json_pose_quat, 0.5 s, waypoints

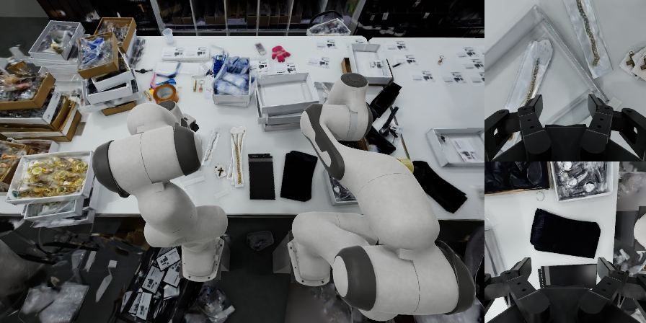R 334 -231 307, 1 0 -100, -100 2 -1, 85. L 401 335 100, 0 -2 -100, -55 -84 2, 59. Camera -164 43 1113, 45 2 -89, 3 -100 -1
{"right": {"position": [0.334, -0.231, 0.307], "rotation": [0.004, -0.700, 0.714, -0.001], "gripper": 0.085}, "left": {"position": [0.401, 0.335, 0.100], "rotation": [0.009, 0.959, -0.285, 0.002], "gripper": 0.059}}

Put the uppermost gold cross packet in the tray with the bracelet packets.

{"left": {"position": [0.347, 0.202, 0.103], "rotation": [-0.001, 0.997, 0.072, 0.001]}}
